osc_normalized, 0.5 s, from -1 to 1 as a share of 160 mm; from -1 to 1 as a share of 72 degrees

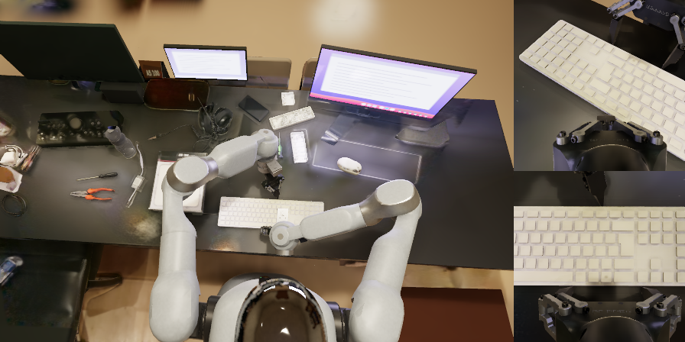R 308 -35 5, 25 0 -97, -1 -100 0, 102. L 441 -27 21, -40 -24 -88, -52 85 0, 0. Camera 59 35 1282, 37 2 -93, 5 -100 -1

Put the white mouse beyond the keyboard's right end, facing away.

[-0.096, 0.002, 0.024, -0.005, 0.011, 0.007, -1.00, 0.098, 0.001, 0.035, -0.003, -0.008, 0.008, 1.00]
